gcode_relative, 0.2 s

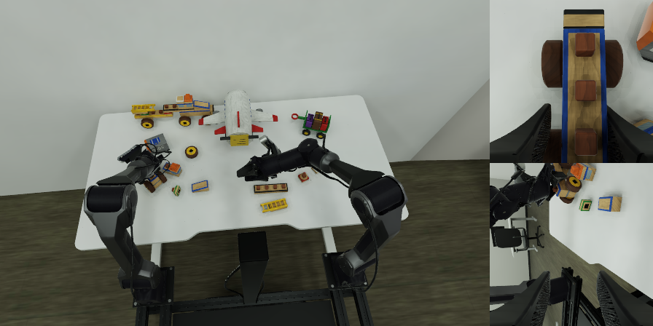R 276 -4 197, -2 87 -49, 8 -49 -87, 43. L 387 362 53, 33 33 -88, 69 -73 -1, 44. Camera -145 19 1007, 50 -3 -87, -7 -100 -1

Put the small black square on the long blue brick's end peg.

T1 G91 G1 X0.0 Y0.0 Z0.0 A0.0 B0.0 C0.0 S43.3
T2 G91 G1 X0.8 Y0.4 Z1.3 A-5.1 B5.9 C0.1 S44.4
